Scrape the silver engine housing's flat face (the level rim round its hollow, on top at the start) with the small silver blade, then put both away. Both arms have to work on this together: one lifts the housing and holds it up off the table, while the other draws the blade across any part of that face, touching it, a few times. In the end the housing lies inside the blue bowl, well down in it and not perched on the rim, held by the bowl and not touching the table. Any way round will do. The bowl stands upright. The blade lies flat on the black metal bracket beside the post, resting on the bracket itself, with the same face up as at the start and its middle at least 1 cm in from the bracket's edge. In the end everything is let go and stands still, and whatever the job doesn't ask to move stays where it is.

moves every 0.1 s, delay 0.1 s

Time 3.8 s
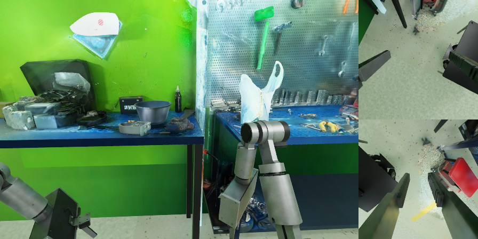C517 R540618347498600503561498579028e558594307 L442619335538590520545500411092e380608303 E500517

R501470493501501500500e477472488 L501467501500505499500
R502475497500500500500 L500475499499504499500
R501489501495501499500 L501490500
R502477498500501500500 L501475499499504500500
R502475499499500499500 L502475499500504500500
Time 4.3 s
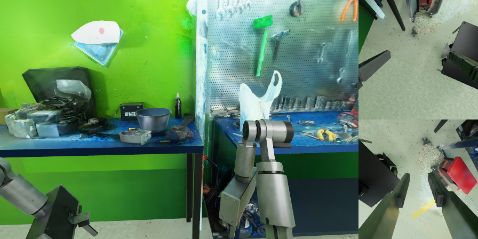C517 R538613347498600502562499579028e548588303 L441615335540590517539500408092e378603304 E500517

R502471498502500500500 L502466500501505500500
R502476499500500500500 L501475499499504500500
R501489501495500498500 L502490501
R502476498500500500500 L501475499499505500500
R502475499499500499500 L501475499500505500500
